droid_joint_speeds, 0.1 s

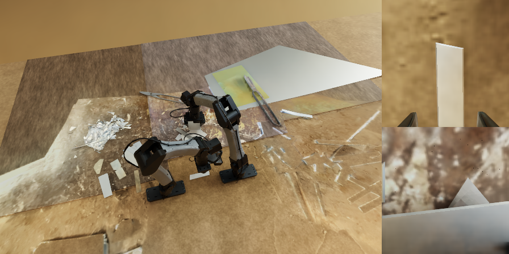R joints 24 118 89 -60 0 33, 357 -44 44, 1 0 -100, -16 -99 -1, 77. L joints -76 75 44 -53 0 15, 53 -14 60, 3 -12 -99, -100 1 -3, 38. Camera -450 184 1130, 58 -15 -80, -24 -97 0

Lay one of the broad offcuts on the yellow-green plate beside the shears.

[-0.02, -0.06, 0.10, -0.27, -0.04, -0.02, 0.27, 0.01, -0.10, 0.14, -0.41, 0.03, 0.01, 0.61]
